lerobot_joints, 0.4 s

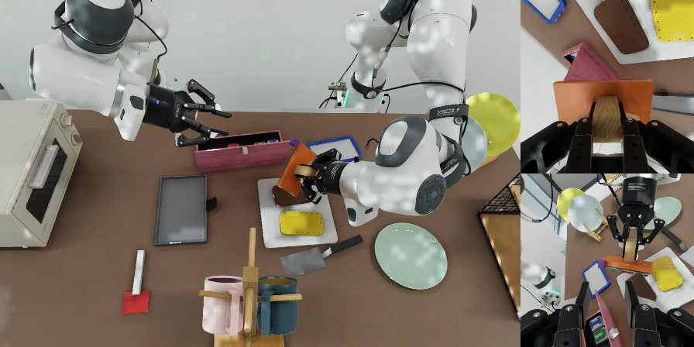R joints 3 1 7 -108 64 104 -70, 531 -82 348, -12 88 -46, 84 -17 -52, 36. L joints -2 36 -23 -74 -28 81 -87, 534 105 183, -60 -49 -64, 79 -47 -39, 25. Camera 1059 -28 894, -59 3 -81, 2 100 3
{"right_j1.pos": 3.5, "right_j2.pos": 1.4, "right_j3.pos": 6.8, "right_j4.pos": -108.0, "right_j5.pos": 63.7, "right_j6.pos": 103.7, "right_j7.pos": -69.7, "right_grip.pos": 41, "left_j1.pos": -1.7, "left_j2.pos": 36.4, "left_j3.pos": -23.0, "left_j4.pos": -73.9, "left_j5.pos": -28.0, "left_j6.pos": 80.7, "left_j7.pos": -86.6, "left_grip.pos": 28}

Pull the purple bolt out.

{"right_j1.pos": 4.1, "right_j2.pos": 2.2, "right_j3.pos": 7.3, "right_j4.pos": -107.2, "right_j5.pos": 64.5, "right_j6.pos": 104.1, "right_j7.pos": -62.0, "right_grip.pos": 41, "left_j1.pos": 0.8, "left_j2.pos": 37.8, "left_j3.pos": -23.2, "left_j4.pos": -76.4, "left_j5.pos": -36.5, "left_j6.pos": 80.8, "left_j7.pos": -93.6, "left_grip.pos": 0}
